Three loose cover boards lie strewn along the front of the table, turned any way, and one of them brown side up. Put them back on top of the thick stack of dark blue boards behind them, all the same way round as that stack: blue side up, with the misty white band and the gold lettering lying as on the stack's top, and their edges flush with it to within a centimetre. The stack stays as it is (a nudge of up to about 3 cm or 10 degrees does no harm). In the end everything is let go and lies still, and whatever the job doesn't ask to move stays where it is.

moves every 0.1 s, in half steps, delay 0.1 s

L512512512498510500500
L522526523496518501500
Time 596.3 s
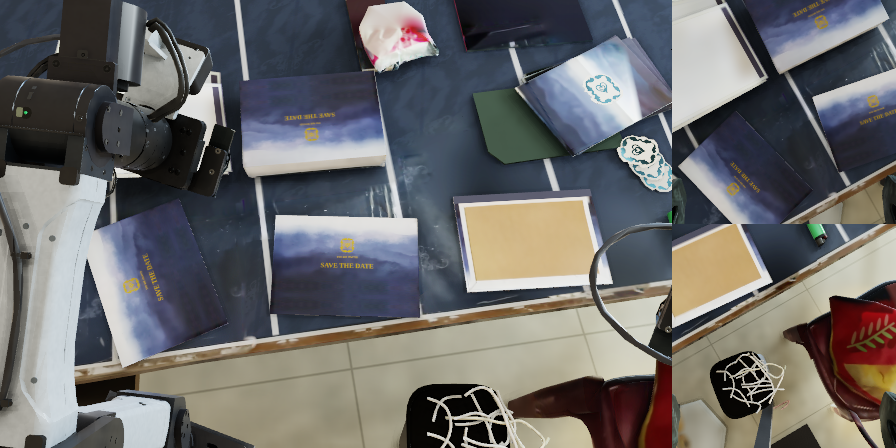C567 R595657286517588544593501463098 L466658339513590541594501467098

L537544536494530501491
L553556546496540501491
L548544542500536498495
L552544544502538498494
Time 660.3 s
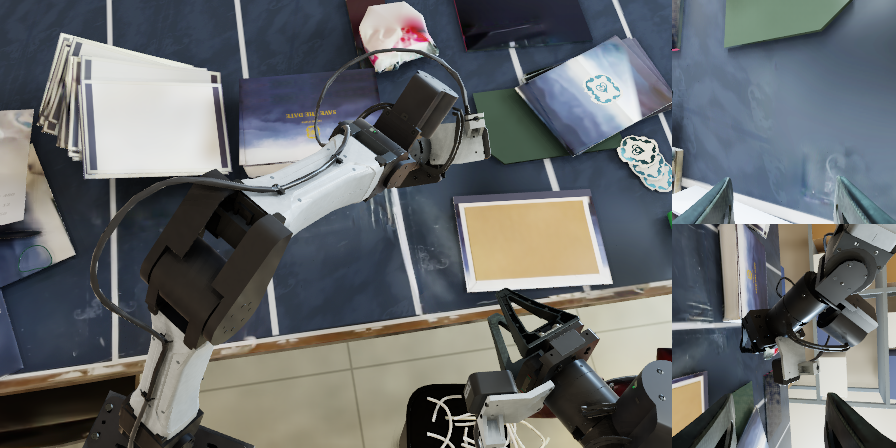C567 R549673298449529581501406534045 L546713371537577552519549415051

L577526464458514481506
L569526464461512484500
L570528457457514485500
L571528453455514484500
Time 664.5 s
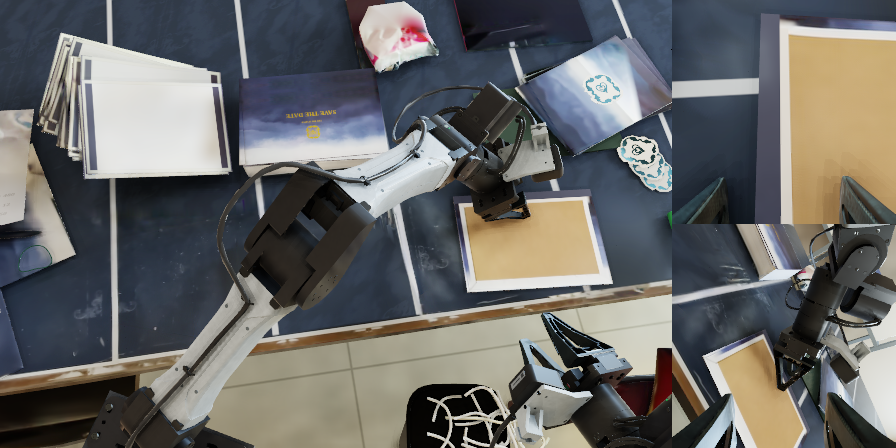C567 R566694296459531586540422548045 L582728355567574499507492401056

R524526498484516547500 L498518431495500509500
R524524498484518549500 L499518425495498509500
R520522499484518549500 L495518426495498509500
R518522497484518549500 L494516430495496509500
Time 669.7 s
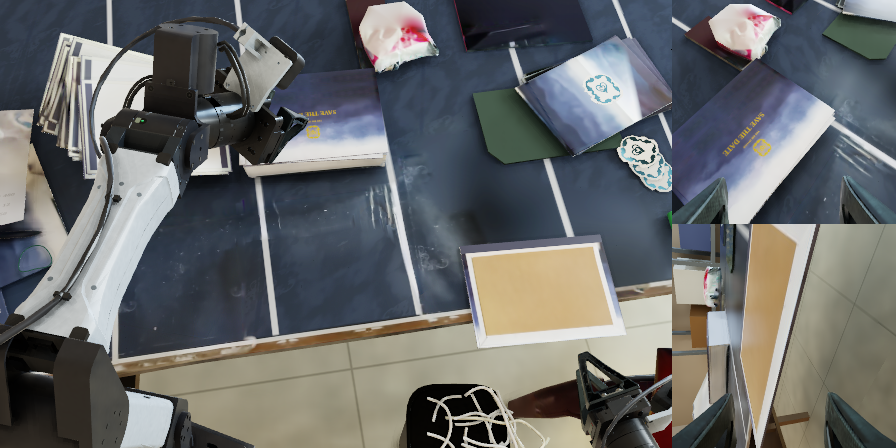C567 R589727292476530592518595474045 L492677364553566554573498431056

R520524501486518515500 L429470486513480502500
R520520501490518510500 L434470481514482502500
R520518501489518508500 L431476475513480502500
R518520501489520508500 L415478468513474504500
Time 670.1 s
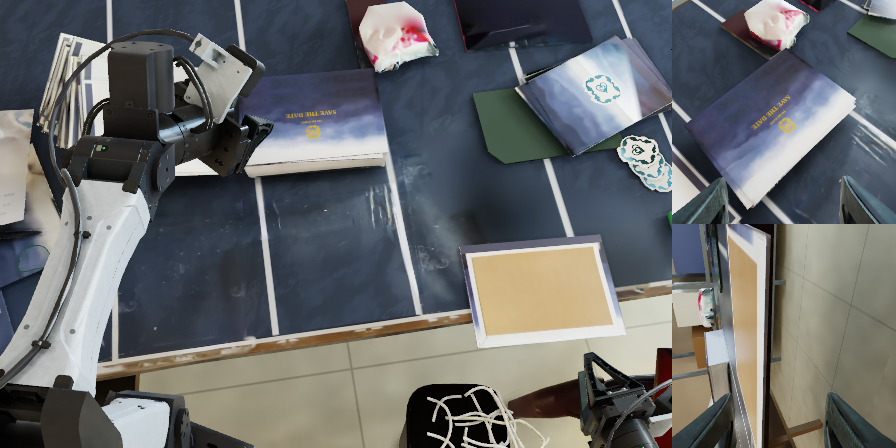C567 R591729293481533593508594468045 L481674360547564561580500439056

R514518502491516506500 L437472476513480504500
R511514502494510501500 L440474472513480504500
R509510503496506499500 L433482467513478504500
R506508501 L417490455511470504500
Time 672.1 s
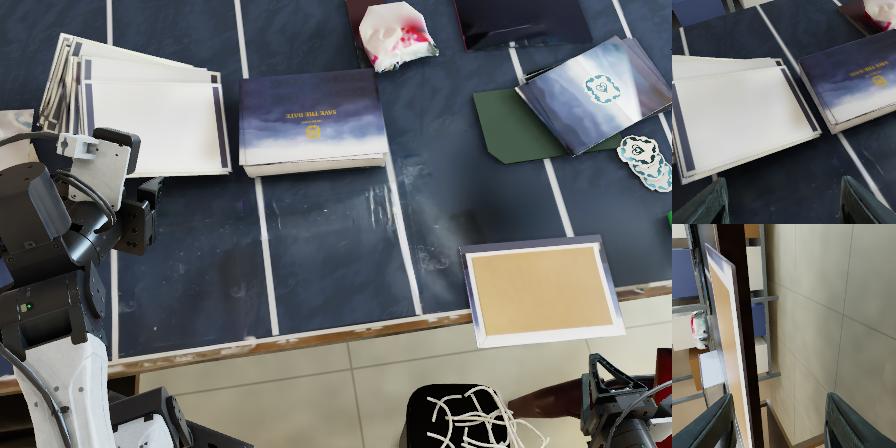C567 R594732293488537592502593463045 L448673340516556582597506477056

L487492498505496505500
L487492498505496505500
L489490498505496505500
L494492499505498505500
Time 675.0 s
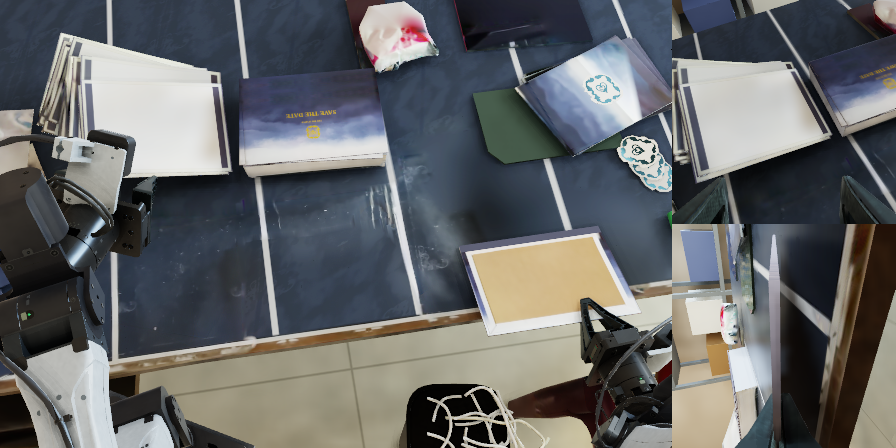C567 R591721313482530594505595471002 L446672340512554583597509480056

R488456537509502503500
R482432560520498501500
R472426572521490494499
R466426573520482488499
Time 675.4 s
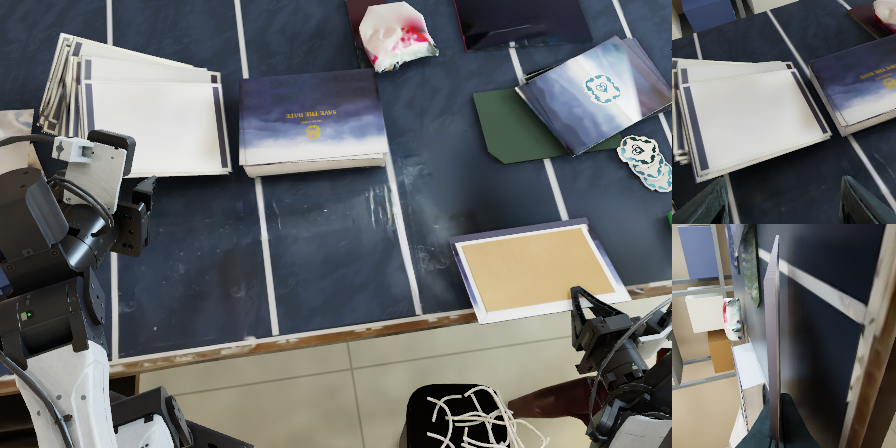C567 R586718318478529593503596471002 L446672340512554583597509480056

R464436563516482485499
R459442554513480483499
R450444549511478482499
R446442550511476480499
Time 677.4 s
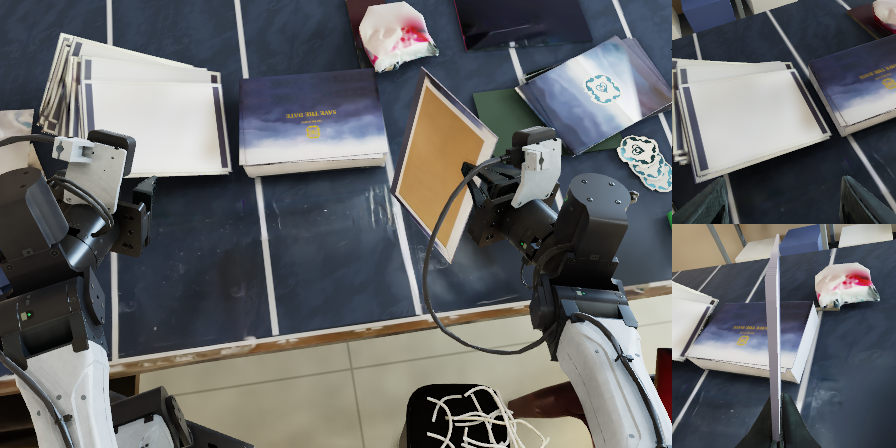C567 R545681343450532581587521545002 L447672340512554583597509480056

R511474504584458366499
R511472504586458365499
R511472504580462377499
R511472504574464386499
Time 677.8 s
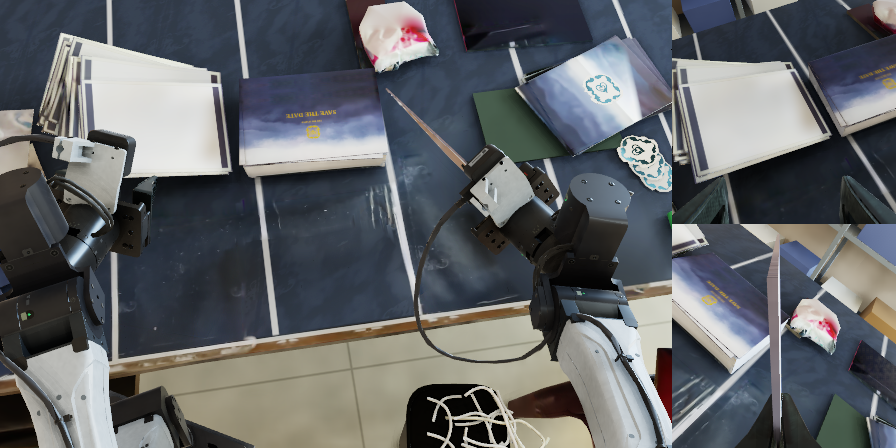C567 R546681343451534580564451560002 L447672340512554583597509480056

R487482518552478416499
R465492532533492442499
R443500544519502460499
R438508551513510469499
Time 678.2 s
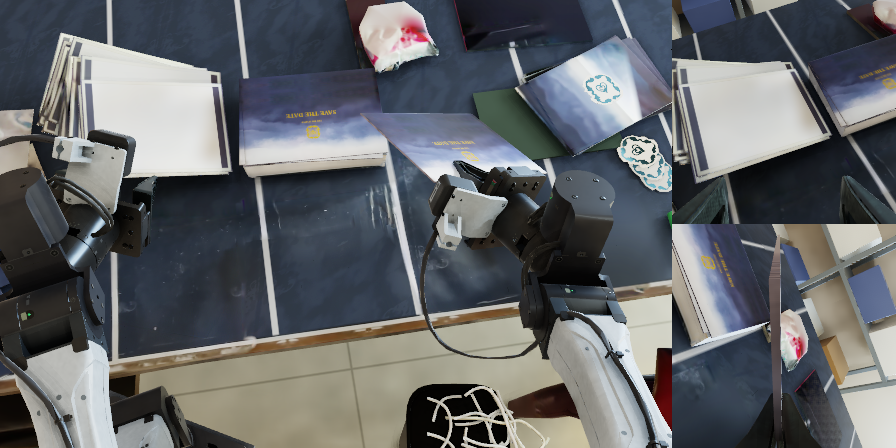C567 R541682345452536580529420553002 L447672340512554583597509480056

R446508554510516474499
R471496546511518482499
R471492546513520483499
R465492545513520483499
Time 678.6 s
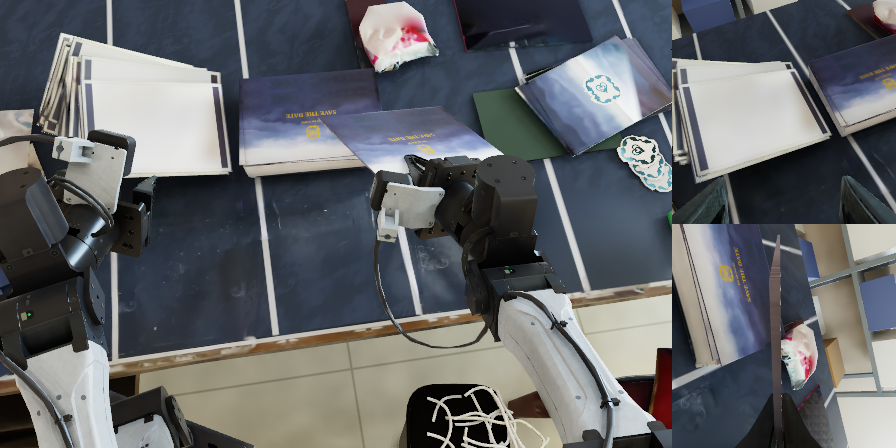C567 R529687350457542580518417553002 L447672340512554583597509480056

R448496552515520481499
R459490542514518485499
R460490541516520485499
R461486543518522485499
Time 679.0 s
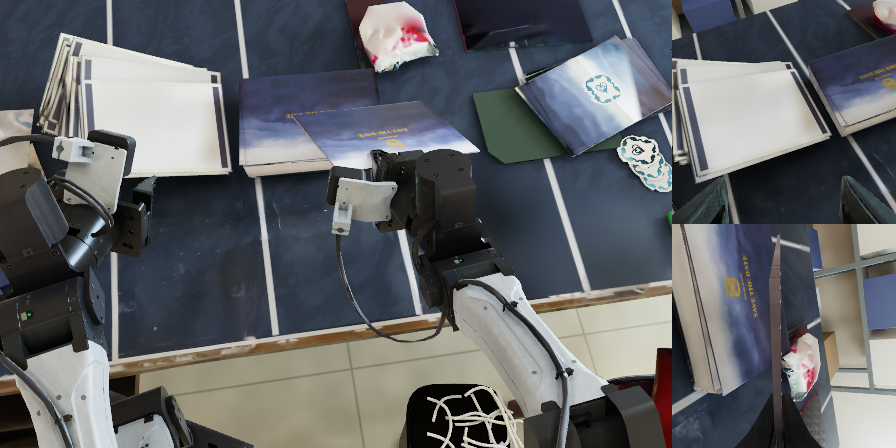C567 R519692354463545581511415552002 L447672340512554583597509480056

R450488549520524484499
R458486538518518487499
R460488537518520489499
R460488541520524488499
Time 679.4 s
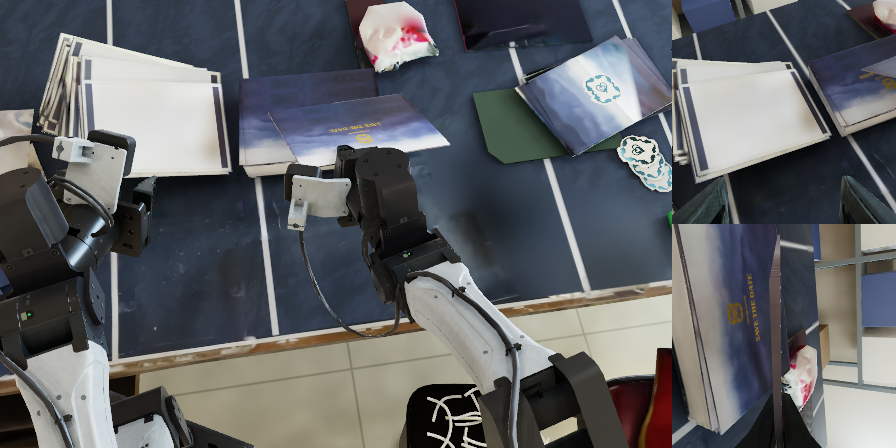C567 R508695358470546584504413549002 L447672340512554583597509480056

R448488550524526488499
R456486538521522490499
R460490537521522490499
R470486540523526492499
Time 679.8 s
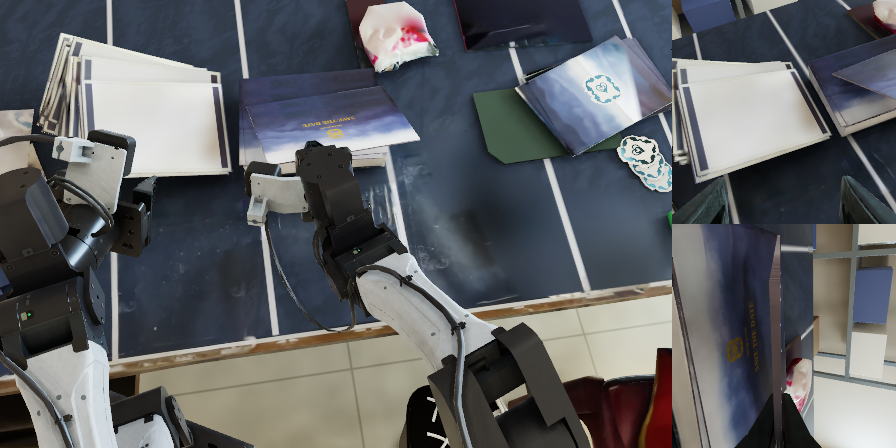C567 R497699362478544587499411545002 L447672340512554583597509480056

R471486546523526494499
R476490539521524494499
R481486532520520497499
R491480530518520499499
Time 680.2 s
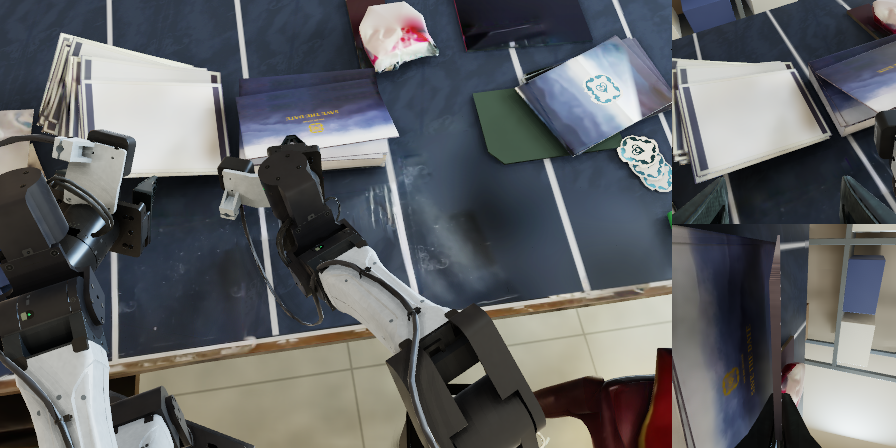C567 R491703366487540591496408540002 L447672340512554583597509480056

R497476529519520503499
R501478528517518503499
R500480524517516503499
R498484523515514504499
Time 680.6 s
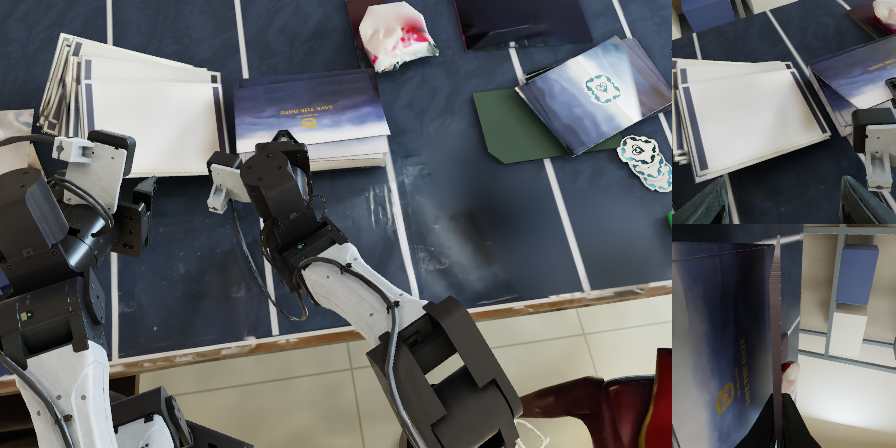C567 R488704369492537593496407536002 L447672340512554583597509480056

R496482521515514504499
R496482521515514504499
R499478516513512504499
R502476514511510504499
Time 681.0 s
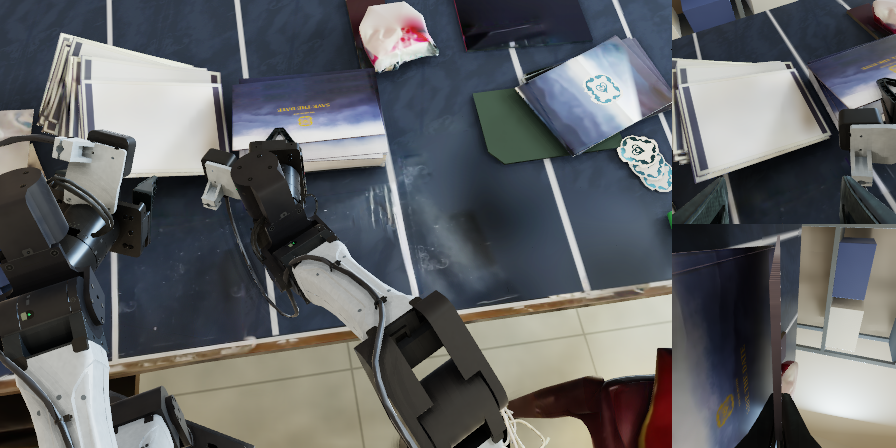C567 R487705371495535594495406534002 L447672340512554583597509480056

R506474511511508506499
R506474511511508506499
R506478511509508507499
R508478511509508505499
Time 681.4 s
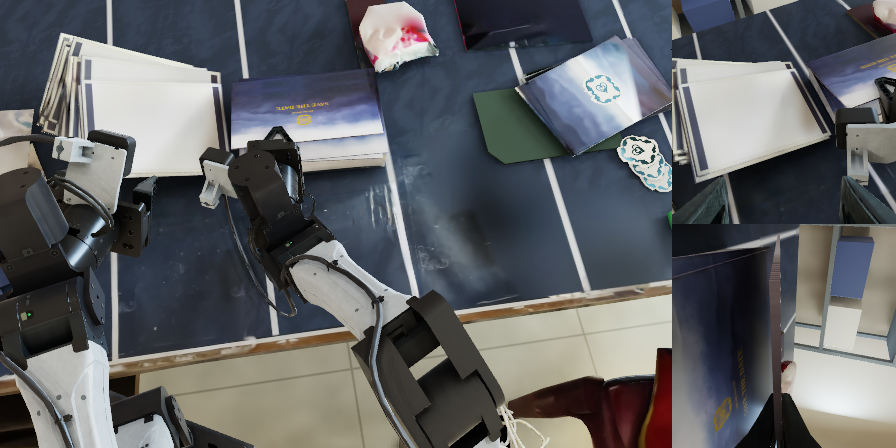C567 R486705371496534594496406534002 L447672340512554583597509480056

R506480509509508505499
R505486507507506505499
R503494504
hold
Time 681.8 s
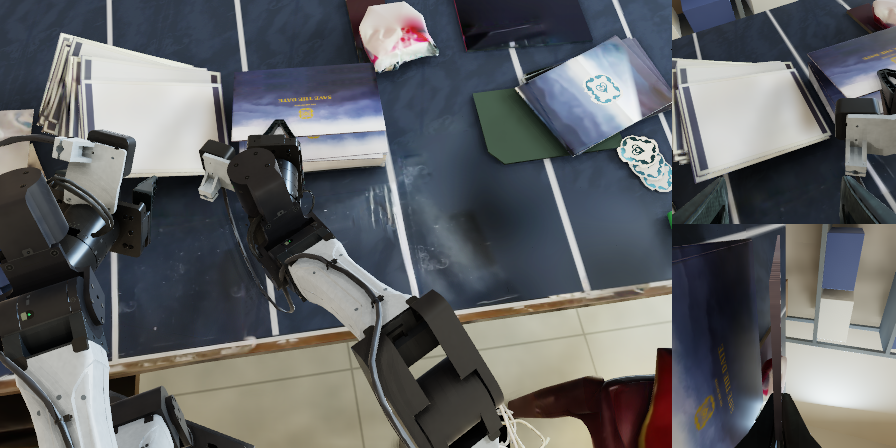C567 R487702372499530595498405530002 L447672340512554583597509480056

hold
hold
hold
R502506500
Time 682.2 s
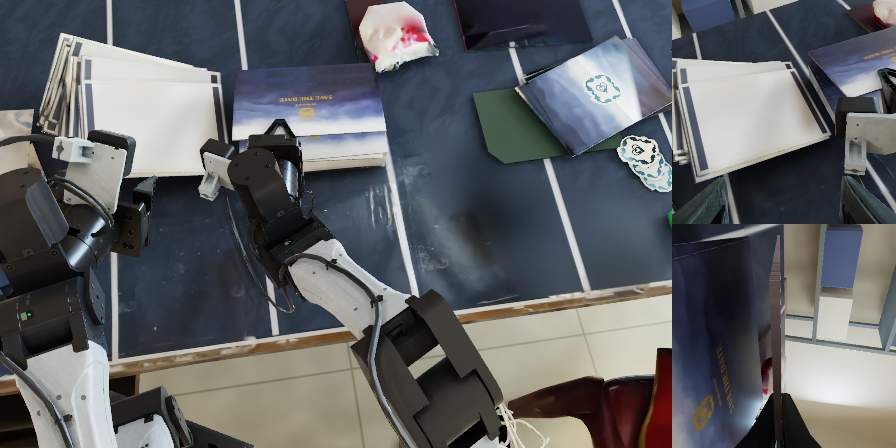C567 R487702372499529596499404529002 L447672340512554583597509480056

R504512501500496500499
R509518503
R510524500
R512534498496494499499
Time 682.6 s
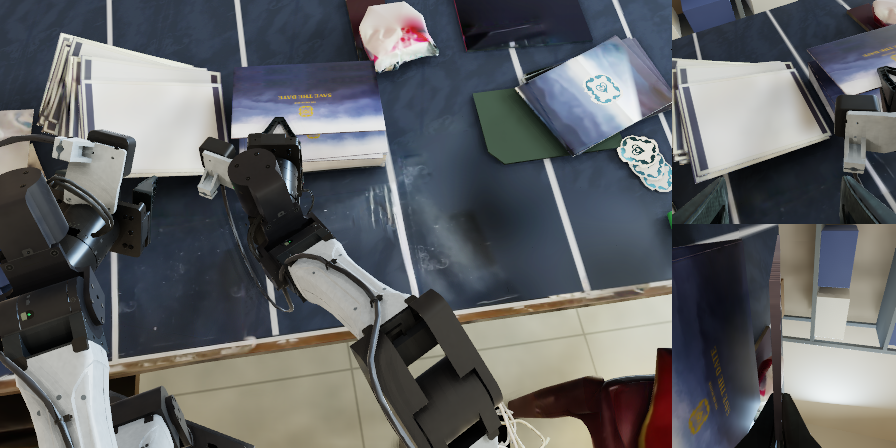C567 R487701373499528596500404528002 L447672340512554583597509480056

R514536498495494497499
R514538500495494497499
R514536500495494497499
R510530498495494497499
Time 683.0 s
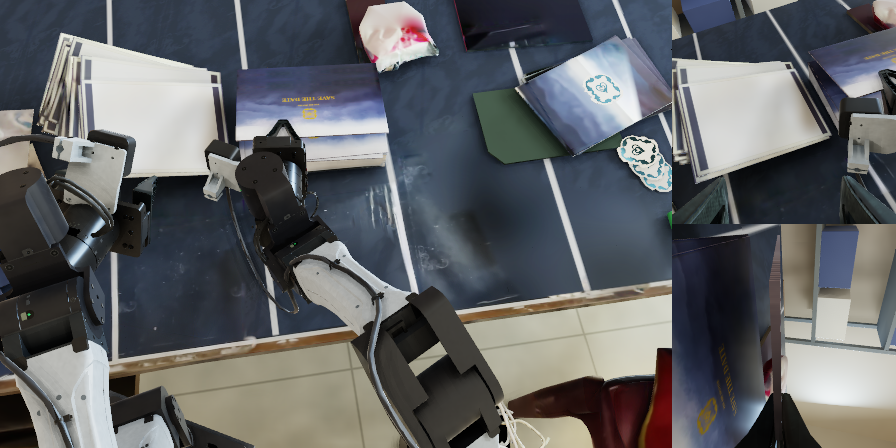C567 R488704373498528596501404528002 L447672340512554583597509480056

R508526497495494495499
R505522495497496494499
R505520495497496494499
R505522495495496495499
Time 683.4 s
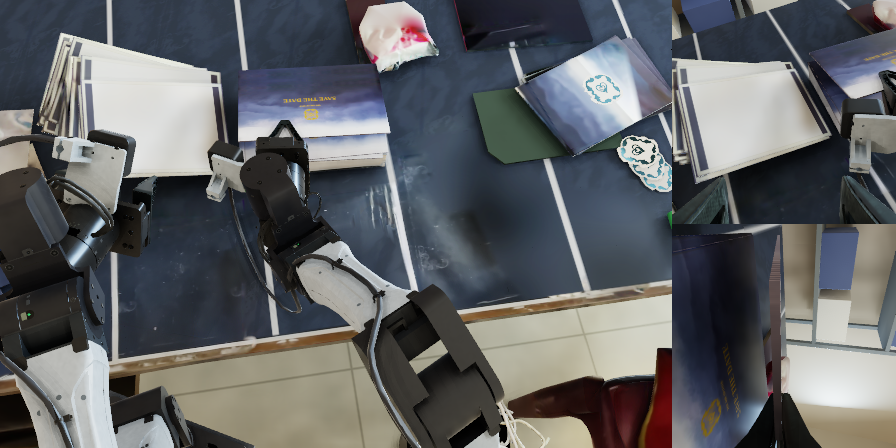C567 R489705373497527596501404527002 L447672340512554583597509480056

R505524495495496495499
R505520495495496495499
R504512497
R502504500
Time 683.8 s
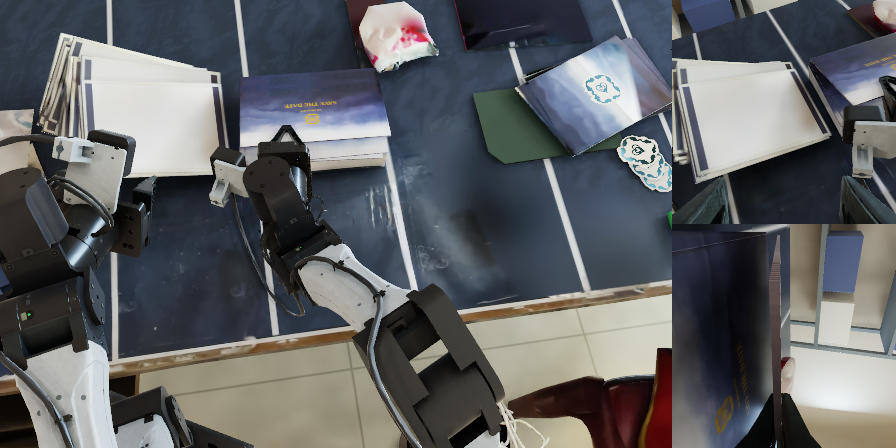C567 R489707373496529596499404529002 L447672340512554583597509480056

hold
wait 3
R500502500
R498506498
R498508498500500502514
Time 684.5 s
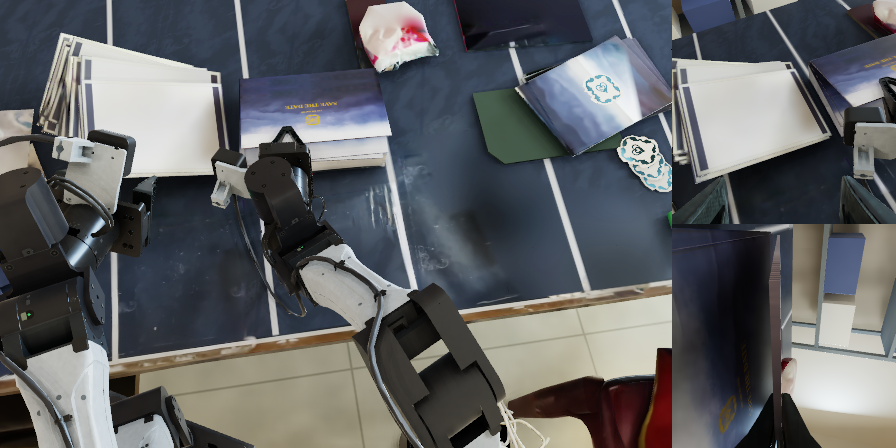C567 R490708373495529595498404529002 L447672340512554583597509480056

R498510498500500502508
R498512498494500501511
R498514498488500500500
R498516498477500498508
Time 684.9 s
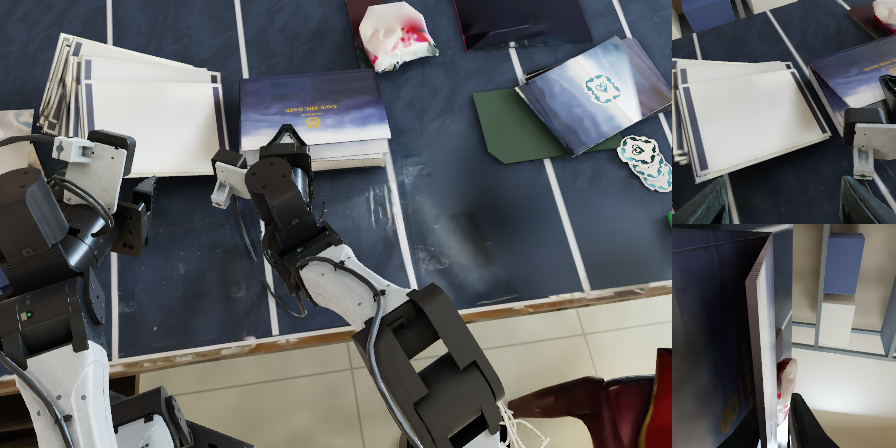C567 R490708373495530595498405530013 L447672340512554583597509480056

R498514500469500497500
R498508502465500498506
R502510498461500499500
R505520493459502497505
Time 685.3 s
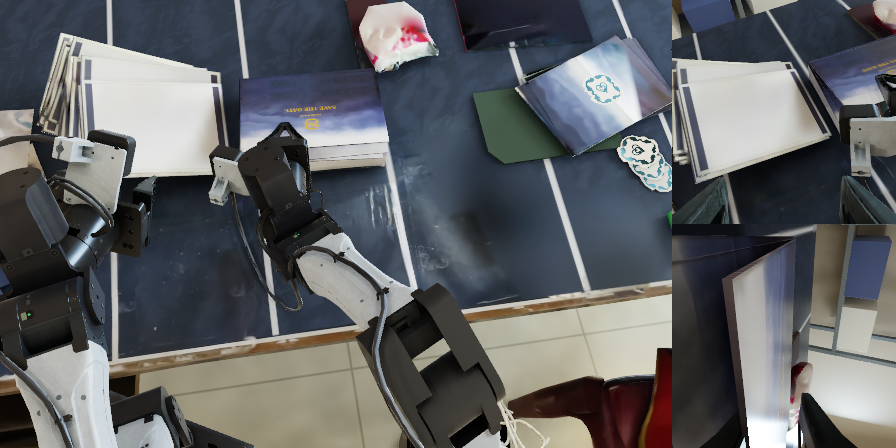C567 R489709373495541591497409540022 L447672340512554583597509480056

R504528489457502495500
R505532483459502495500
R508538474461500495500
R511540458469500495500
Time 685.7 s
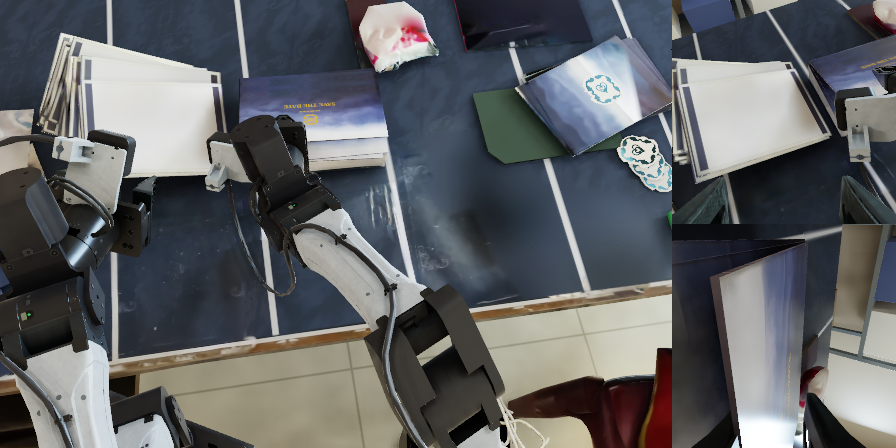C567 R488708374496554584496416553025 L447672340512554583597509480056

R512532451479502496500
R511520447486502498500
R509496446492502499500
R508474442494502499500
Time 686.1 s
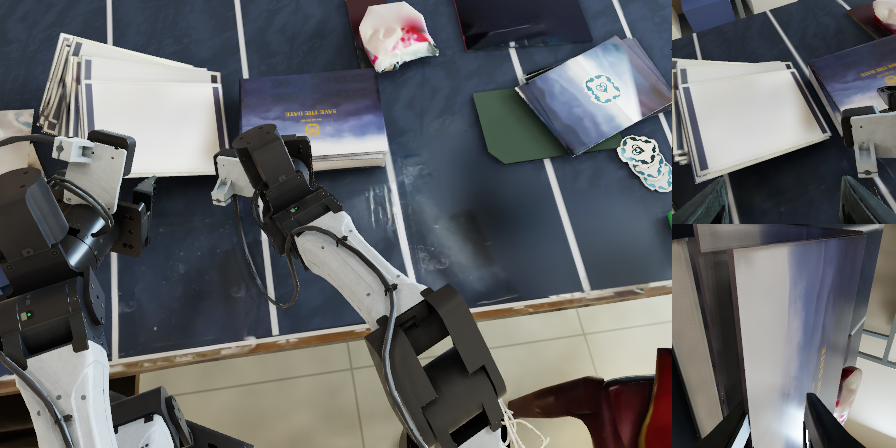C567 R491715369497561579495421561025 L447672340512554583597509480056

R502464443
R508434442
R514398443
R547374441503504504510
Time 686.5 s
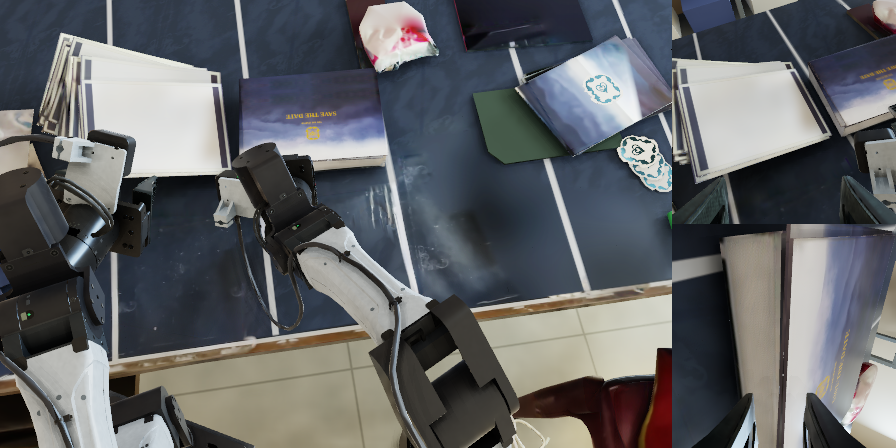C567 R492715361497565576493424565025 L447672340512554583597509480056

R573368439503506504510
R588396444500506500510
R586428457496506499505
R575458467493504497500
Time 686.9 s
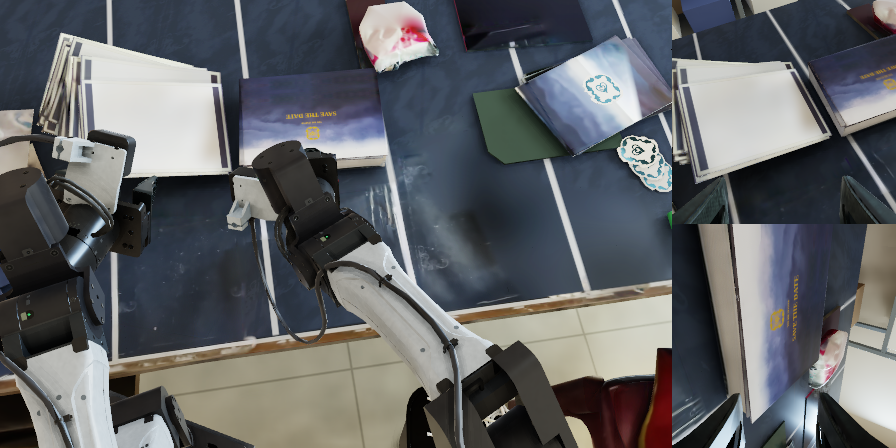C567 R501697353497562578496422562038 L447672340512554583597509480056

R557476468493502497500
R537480469493498497500
R528474473
R526468477
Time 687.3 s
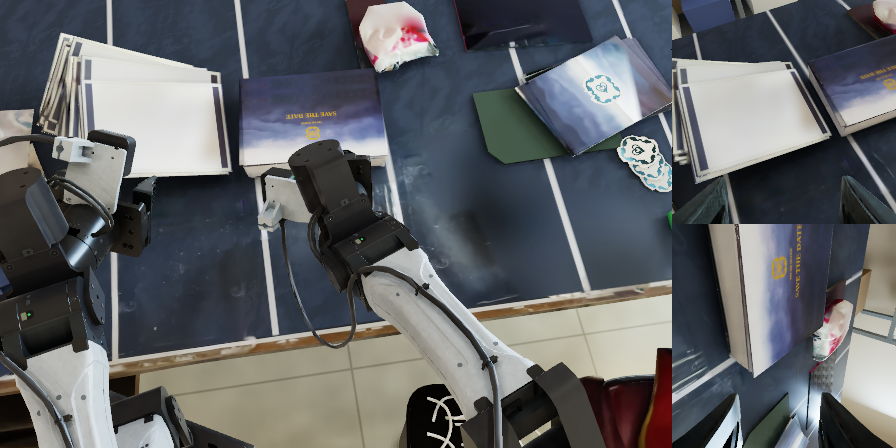C567 R510696351500564577496423564040 L447672340512554583597509480056

R529468479
R527468481
R523470482498500500500
R521472480
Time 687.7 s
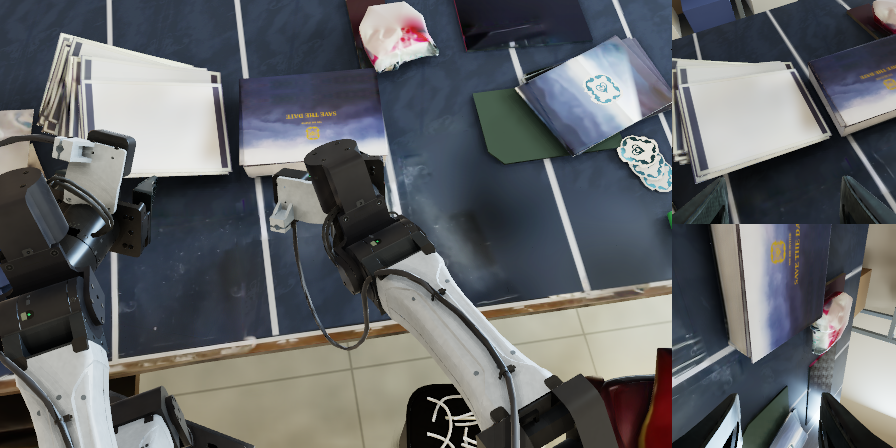C567 R513694350500564576496424564040 L447672340512554583597509480056

R521474478
R521476478
R517476481
R511478482
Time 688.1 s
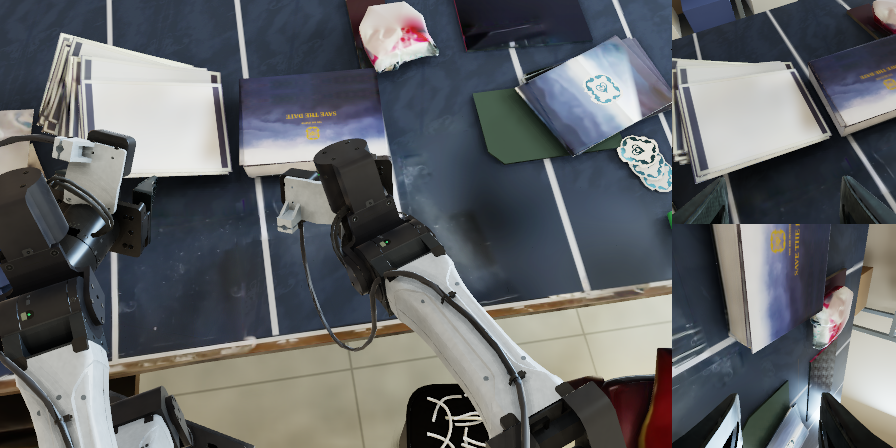C567 R516693349500565576496424565040 L447672340512554583597509480056

R507478484
R505480483
R505478485
R505480485
R504480487
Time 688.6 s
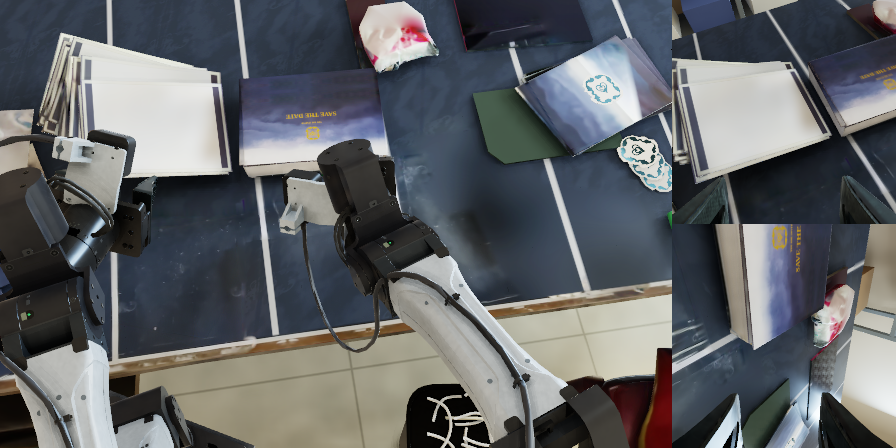C567 R516692349500565576496424565040 L447672340512554583597509480056

R503488491
R501500494
R500506498
R500508498
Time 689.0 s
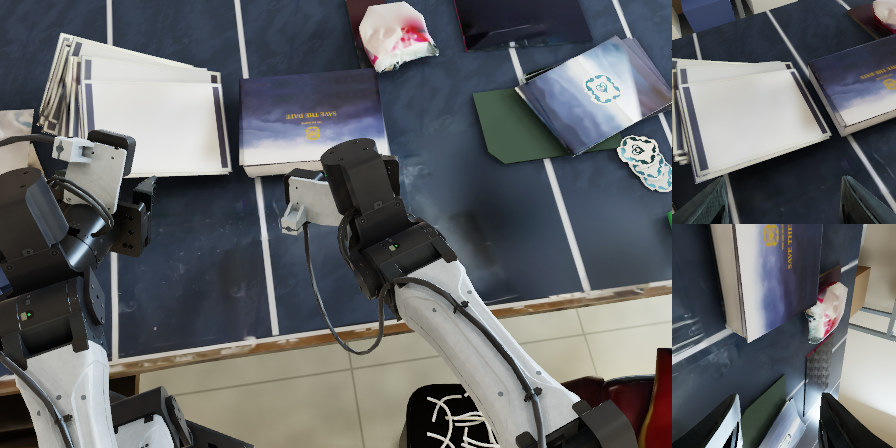C567 R517690347500565576496424565040 L447672340512554583597509480056

hold
hold
hold
hold
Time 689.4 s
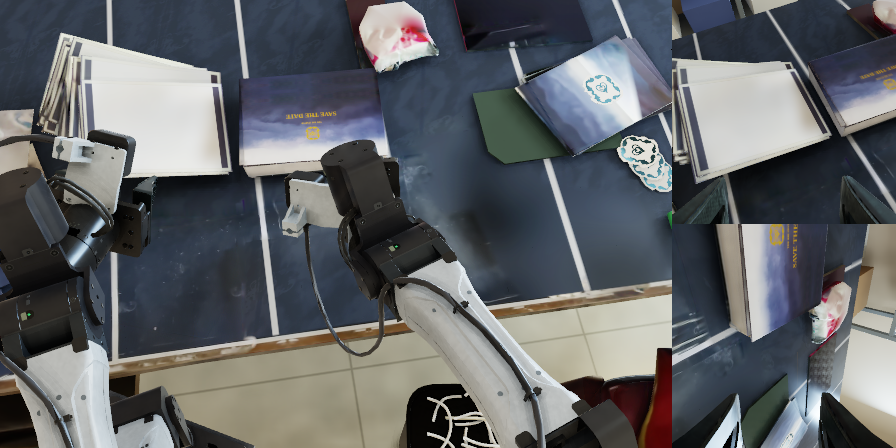C567 R517690347500565576496424565040 L447672340512554583597509480056

hold
hold
hold
hold
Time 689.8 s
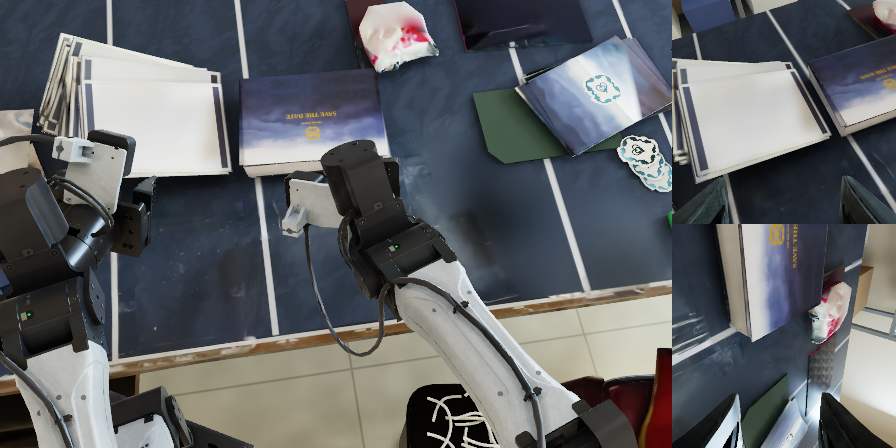C567 R517690347500565576496424565040 L447672340512554583597509480056

hold
hold
hold
hold
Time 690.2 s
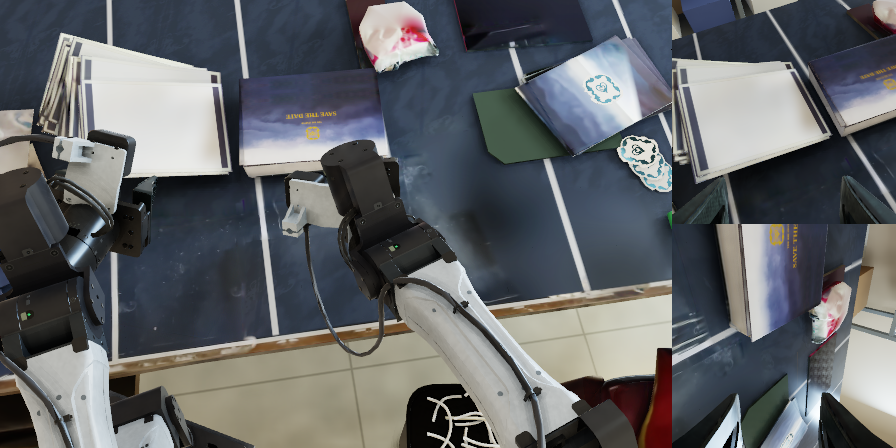C567 R517690347500565576496424565040 L447672340512554583597509480056

hold
hold
hold
hold
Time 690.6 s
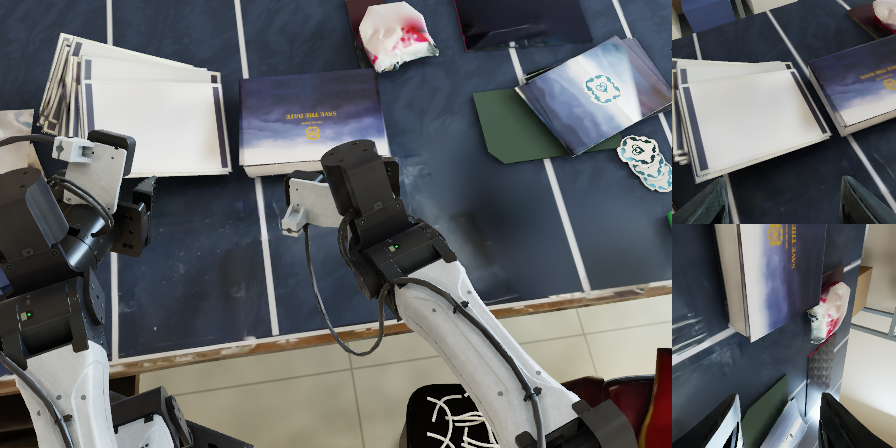C567 R517690347500565576496424565040 L447672340512554583597509480056

done
